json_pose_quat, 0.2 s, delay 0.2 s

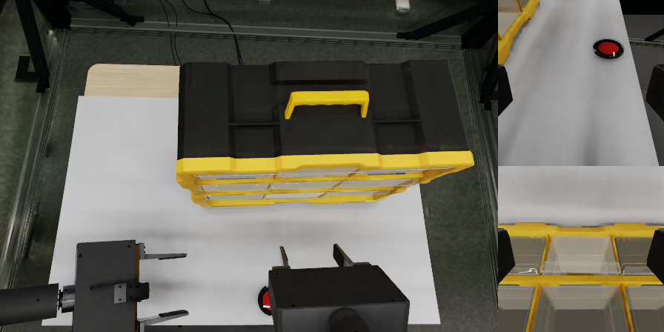R 393 -162 155, 47 2 -88, -3 100 0, 83. L 347 60 105, 7 -88 -47, -100 -8 -1, 86. Camera 395 -39 693, 27 -4 -96, -1 -100 4
{"right": {"position": [0.393, -0.162, 0.155], "rotation": [0.240, -0.017, 0.971, 0.004], "gripper": 0.083}, "left": {"position": [0.347, 0.060, 0.105], "rotation": [0.348, 0.628, -0.583, 0.380], "gripper": 0.086}}

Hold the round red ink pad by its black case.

{"right": {"position": [0.378, -0.150, 0.128], "rotation": [0.192, -0.043, 0.980, 0.000], "gripper": 0.084}}
